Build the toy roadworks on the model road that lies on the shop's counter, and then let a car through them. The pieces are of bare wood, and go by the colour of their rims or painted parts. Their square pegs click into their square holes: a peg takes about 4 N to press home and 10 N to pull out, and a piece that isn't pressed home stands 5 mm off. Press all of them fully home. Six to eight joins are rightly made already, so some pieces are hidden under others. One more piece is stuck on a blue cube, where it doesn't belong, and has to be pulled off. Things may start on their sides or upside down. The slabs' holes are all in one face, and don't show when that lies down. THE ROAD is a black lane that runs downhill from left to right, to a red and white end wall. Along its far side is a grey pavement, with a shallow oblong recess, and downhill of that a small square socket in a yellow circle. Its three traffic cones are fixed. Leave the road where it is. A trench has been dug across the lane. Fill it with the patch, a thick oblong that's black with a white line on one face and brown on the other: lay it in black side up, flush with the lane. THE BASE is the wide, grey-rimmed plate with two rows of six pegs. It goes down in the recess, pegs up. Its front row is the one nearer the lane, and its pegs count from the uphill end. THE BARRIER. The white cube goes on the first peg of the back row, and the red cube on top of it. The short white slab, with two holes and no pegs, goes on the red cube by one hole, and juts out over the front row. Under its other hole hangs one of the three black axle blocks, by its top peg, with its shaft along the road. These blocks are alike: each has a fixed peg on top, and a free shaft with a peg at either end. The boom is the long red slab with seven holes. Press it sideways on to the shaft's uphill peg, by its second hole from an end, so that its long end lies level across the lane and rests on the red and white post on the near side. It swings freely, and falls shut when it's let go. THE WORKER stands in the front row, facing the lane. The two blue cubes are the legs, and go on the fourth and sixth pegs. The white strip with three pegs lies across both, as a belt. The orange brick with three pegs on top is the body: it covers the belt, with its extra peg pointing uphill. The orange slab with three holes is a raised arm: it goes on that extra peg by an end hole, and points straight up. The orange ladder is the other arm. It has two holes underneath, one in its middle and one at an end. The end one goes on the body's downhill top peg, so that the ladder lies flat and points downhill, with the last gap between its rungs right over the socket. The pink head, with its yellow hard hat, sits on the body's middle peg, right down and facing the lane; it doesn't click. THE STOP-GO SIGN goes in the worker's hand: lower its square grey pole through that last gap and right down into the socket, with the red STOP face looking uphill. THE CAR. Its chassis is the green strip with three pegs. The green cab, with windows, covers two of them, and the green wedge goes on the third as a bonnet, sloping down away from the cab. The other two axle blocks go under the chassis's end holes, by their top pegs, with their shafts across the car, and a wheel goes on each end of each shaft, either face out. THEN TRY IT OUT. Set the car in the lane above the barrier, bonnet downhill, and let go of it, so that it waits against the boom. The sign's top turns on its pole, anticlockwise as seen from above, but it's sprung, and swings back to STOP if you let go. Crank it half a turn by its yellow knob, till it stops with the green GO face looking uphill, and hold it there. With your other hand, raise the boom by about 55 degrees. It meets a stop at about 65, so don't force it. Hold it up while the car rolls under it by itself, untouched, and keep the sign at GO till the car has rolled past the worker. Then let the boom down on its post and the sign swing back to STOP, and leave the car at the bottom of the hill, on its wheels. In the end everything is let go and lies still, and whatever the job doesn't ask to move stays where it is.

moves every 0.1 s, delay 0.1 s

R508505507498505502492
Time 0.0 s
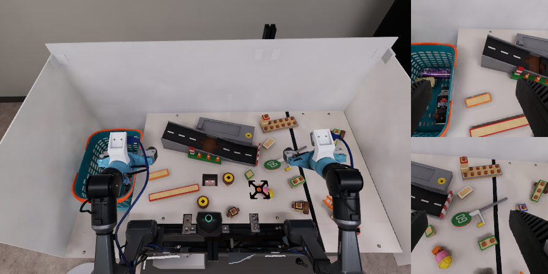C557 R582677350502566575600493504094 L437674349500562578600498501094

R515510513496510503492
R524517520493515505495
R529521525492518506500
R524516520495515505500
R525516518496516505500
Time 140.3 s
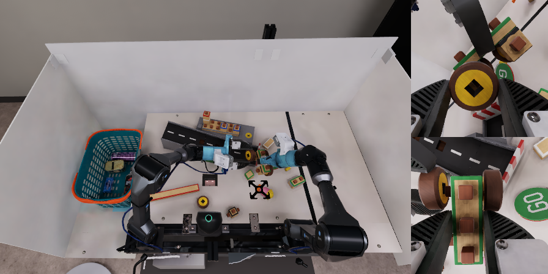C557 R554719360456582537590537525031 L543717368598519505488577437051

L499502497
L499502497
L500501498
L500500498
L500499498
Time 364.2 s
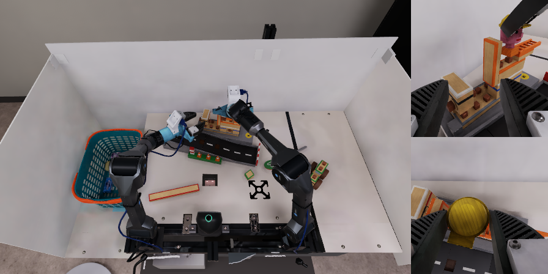C557 R524705418496576565600502504046 L490712413578517560561501421056

hold
R502502500503500499490
R504505499505500499490
R504507499506500499490
R502503499507500501490
R501499500507499501490
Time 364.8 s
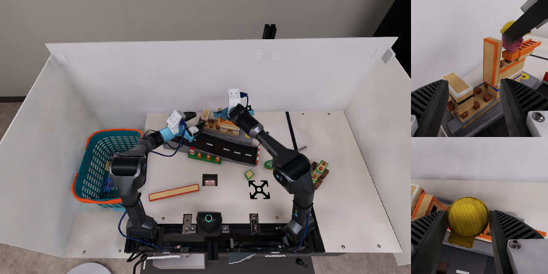C557 R526708418499574568600498503046 L490712413578517560561501421056

R499497499505499502490
R499496500503500502490
R500496499
R500496499
R499496499
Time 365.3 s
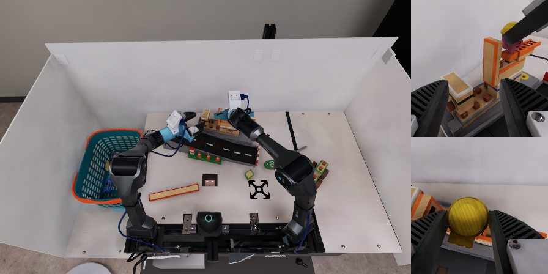C557 R526709418499571571600498503046 L490712413578517560561501421056

R499496499
R499497500
R499498500
hold
hold
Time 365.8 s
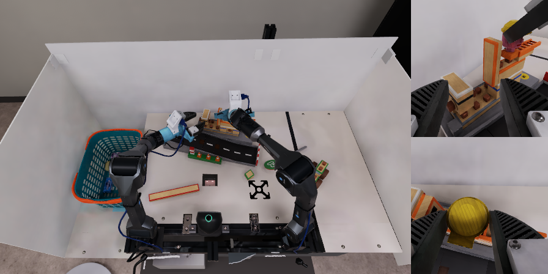C557 R526708417498570571600499503046 L490712413578517560561501421056

hold
R500502500
R500503500
R500505500
R500505500
R500504501
hold
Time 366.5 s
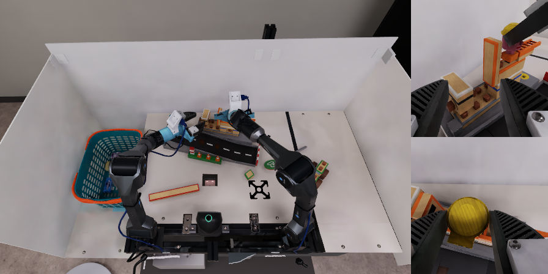C557 R526709417498570571600499503046 L490712413578517560561501421056

hold
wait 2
R501506499499500499490
R501512498497501499490
R501516497496501498490
R501518497496501498490
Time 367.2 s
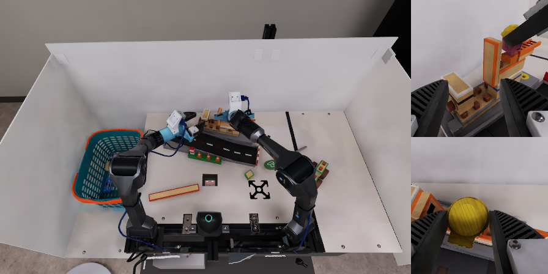C557 R526710417498570571600499503046 L490712413578517560561501421056

R501518497496501498490
R501517497496501498490
R501515497496501498490
R500506499499500499490
R499498501501500500490
R499499501
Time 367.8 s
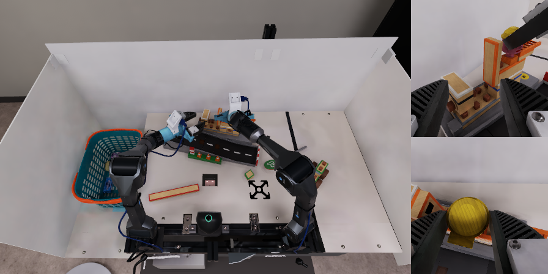C557 R526711417498570571600499503046 L490712413578517560561501421056

hold
hold
hold
R499500501500500500514
R499500501500500500512
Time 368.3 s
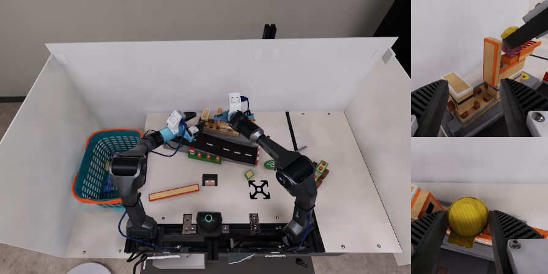C557 R526711417499570571600499503047 L490712413578517560561501421056

R499500501500500500510
hold
hold
hold
R500502500
